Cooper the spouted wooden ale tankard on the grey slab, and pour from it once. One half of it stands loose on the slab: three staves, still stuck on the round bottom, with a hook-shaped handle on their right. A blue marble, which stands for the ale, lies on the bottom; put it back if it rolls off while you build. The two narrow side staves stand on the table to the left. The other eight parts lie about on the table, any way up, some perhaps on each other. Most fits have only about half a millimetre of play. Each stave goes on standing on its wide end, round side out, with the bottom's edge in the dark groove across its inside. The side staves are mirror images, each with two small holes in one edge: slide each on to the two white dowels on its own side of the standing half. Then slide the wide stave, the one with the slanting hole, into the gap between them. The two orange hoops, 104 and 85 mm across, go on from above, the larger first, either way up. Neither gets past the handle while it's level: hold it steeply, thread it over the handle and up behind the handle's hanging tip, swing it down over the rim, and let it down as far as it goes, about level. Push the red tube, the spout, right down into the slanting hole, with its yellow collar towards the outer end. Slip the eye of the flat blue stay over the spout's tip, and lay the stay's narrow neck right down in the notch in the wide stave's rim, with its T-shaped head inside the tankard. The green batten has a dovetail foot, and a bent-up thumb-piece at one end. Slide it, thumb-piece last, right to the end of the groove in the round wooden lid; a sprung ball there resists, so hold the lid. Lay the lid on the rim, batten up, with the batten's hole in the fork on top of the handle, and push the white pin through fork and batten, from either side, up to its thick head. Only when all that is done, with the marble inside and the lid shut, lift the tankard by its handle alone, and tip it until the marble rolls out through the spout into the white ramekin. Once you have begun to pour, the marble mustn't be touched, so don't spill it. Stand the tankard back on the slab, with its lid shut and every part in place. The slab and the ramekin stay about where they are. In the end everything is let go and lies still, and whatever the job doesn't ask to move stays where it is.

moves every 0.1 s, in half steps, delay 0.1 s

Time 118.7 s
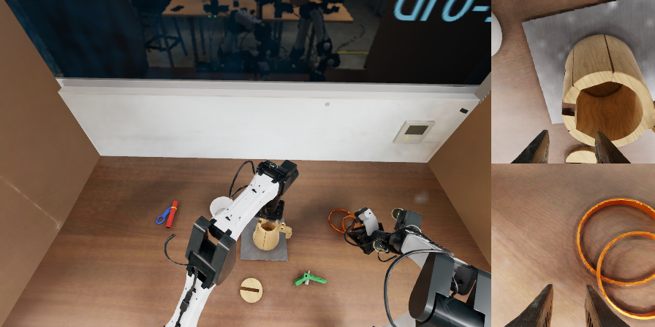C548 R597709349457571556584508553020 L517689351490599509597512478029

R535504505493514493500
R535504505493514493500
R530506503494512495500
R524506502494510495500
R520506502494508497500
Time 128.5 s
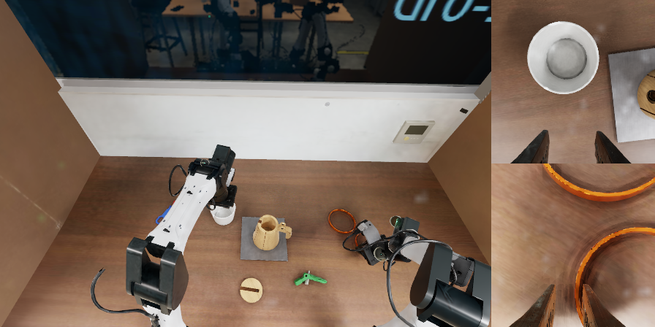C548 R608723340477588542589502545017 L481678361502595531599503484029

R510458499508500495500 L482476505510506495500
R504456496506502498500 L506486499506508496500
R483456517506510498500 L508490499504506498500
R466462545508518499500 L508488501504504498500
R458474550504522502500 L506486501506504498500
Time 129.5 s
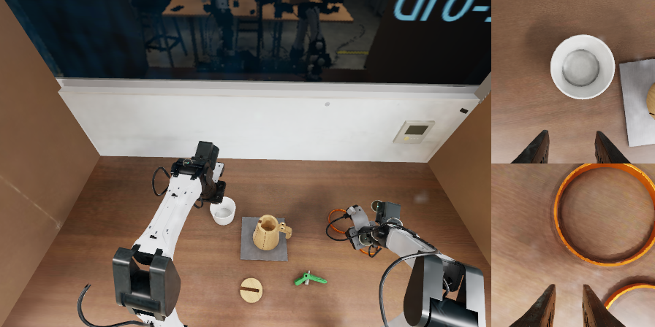C548 R596713351484586548594499534017 L476674362505593536598501483029

R482496530500522502500
R477496532500518502500
R480502528500516502500
R486506521498514502500
R488506519498514500500
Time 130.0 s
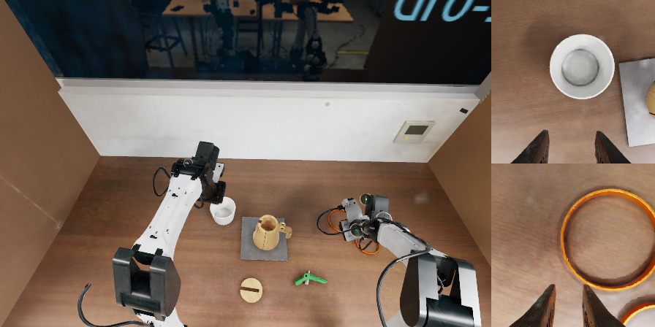C548 R592711356487585550597499525017 L476674362505593536598501482029

R488506519500512500500
R487506517500510500500
R489506517500510502500
R491504517500508502500
R493506513500506500500
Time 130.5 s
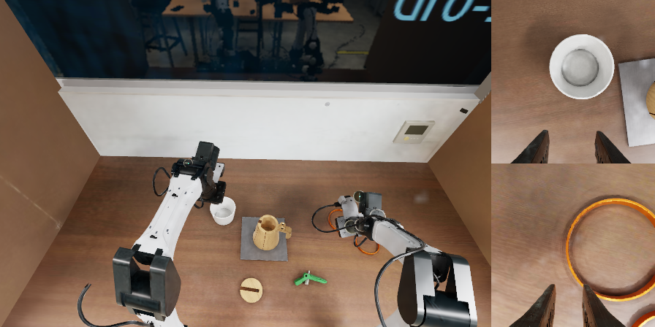C548 R589710359490586551598500520017 L476674362505593536598501482029

R495506510
R497506506
R499506506
R497506506
R497506506
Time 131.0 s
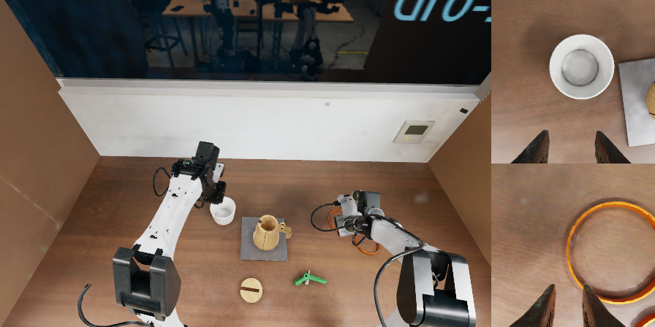C548 R589710360491586551598500519017 L476674362505593536598501482029

R499506506
R500504504
hold
hold
hold
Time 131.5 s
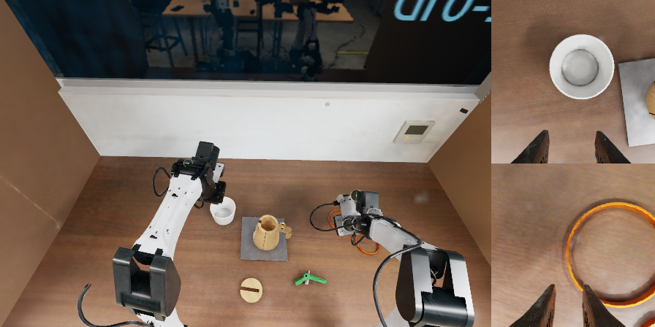C548 R589711360491586551598500518017 L476674362505593536598501482030

R495514510
R492530519
R490542521
R493542517
R497532512
R499524512
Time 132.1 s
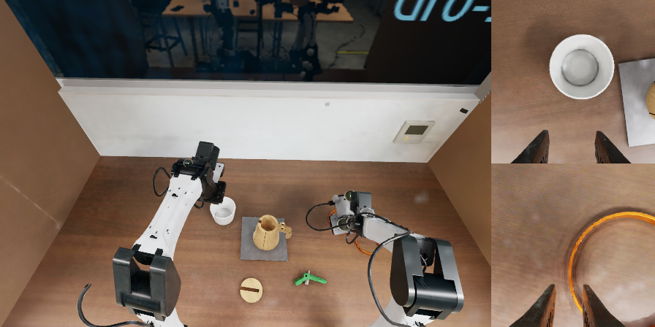C548 R587718364491586551598499519017 L476674362505593536598501482030

R499520510
R499518508
R499516506
R498512504
R498512504
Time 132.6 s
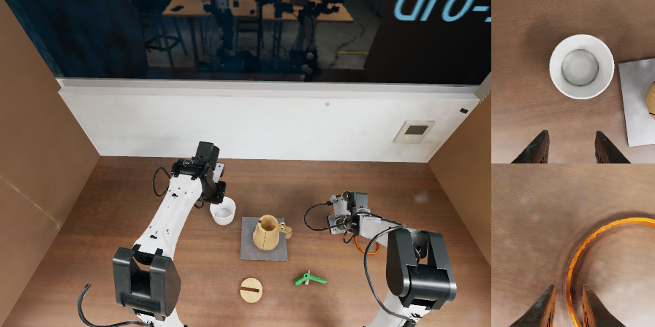C548 R587721367491586551598499518017 L476674362505593536598501482030

R498514504
R500516504
R500512500
R500506500
hold
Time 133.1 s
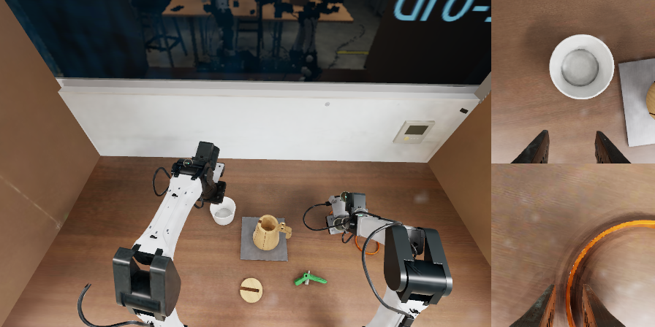C548 R587724368491586551598499518017 L476674362505593536598501482030

hold
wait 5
R500500498500500500483
R500500498500500500483
hold
hold
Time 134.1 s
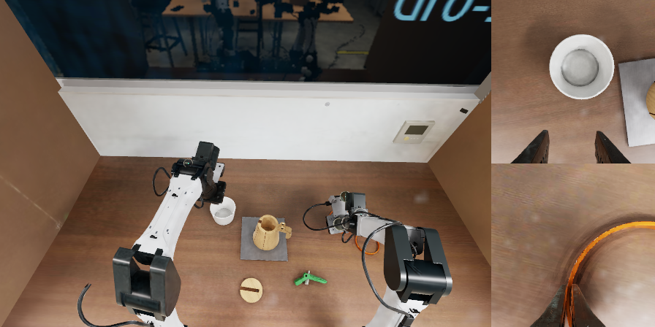C548 R587724368491586551598499518003 L476674362505593536598501482030

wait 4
R496476494500502502498
R491450493501502506498
R477430484503504518498
R460416483510504529498
R444410481516506543498
R431422462512504551498
R422434450509504555498
